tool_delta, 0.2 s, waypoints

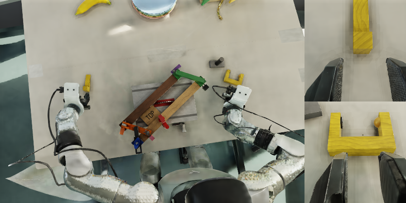R 318 793 179, 27 50 83, 95 0 -31, 23. L -264 780 153, 3 76 64, 100 -1 -3, 33. Camera 833, 0 99 16, 100 0 0

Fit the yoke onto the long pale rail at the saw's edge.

R500500500500500500501 L500498499501500500501
